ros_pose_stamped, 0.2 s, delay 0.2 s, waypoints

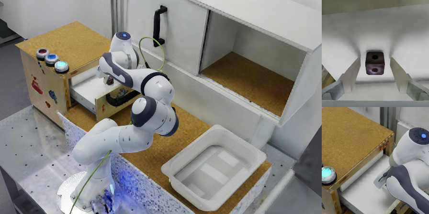R 340 297 140, 2 35 -94, -100 9 1, 58. Camera -639 -867 1262, 59 48 -65, 67 -74 6
pose: {position: {x: 0.3404, y: 0.2965, z: 0.1404}, orientation: {x: -0.662, y: 0.728, z: 0.124, w: 0.128}}
gripper: {position: 0.0581}

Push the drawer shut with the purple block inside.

pose: {position: {x: 0.3413, y: 0.2981, z: 0.1631}, orientation: {x: -0.662, y: 0.729, z: 0.118, w: 0.128}}
gripper: {position: 0.0604}
